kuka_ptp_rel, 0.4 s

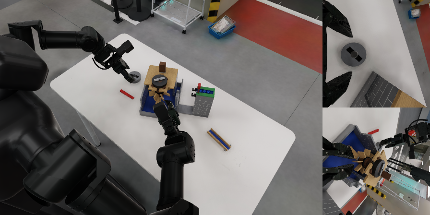R joints -16 -48 41 -101 -17 4 16, 496 -89 93, 59 71 -39, 81 -48 34, 15. L joints -62 44 -74 -82 82 47 17, 568 197 20, 46 -21 -86, -42 -91 0, 95. Camera 17 -490 976, 42 37 -83, 65 -76 -1

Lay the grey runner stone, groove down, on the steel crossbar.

L: PTP_REL {A1 0.14, A2 -1.51, A3 -0.59, A4 2.42, A5 -1.28, A6 -0.94, A7 -1.24}
L: GRIP(94.2)
